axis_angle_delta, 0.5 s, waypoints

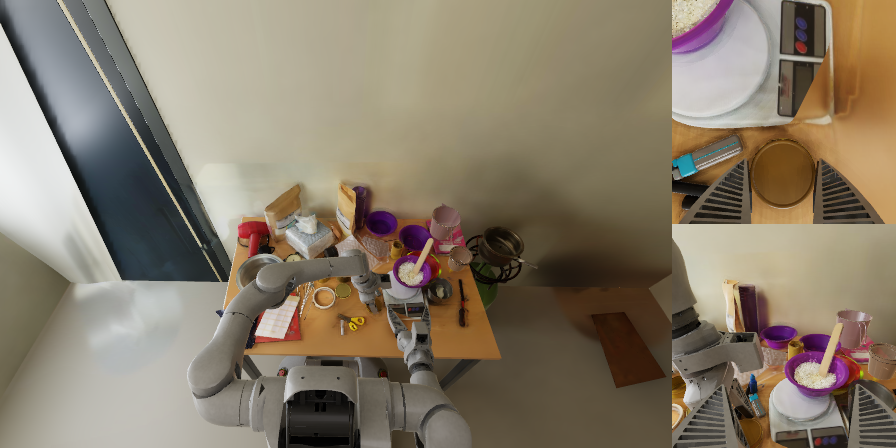R 355 -263 237, 93 0 -37, 0 -100 0, 119. L 467 -175 31, 2 -27 -96, -100 -8 0, 66. Camera -124 -30 1293, 63 2 -78, 2 -100 0

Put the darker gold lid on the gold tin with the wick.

left position: 2.4 4.5 5.6; rotation: -0.08 -0.10 0.99 6.6; gripper: 6.2
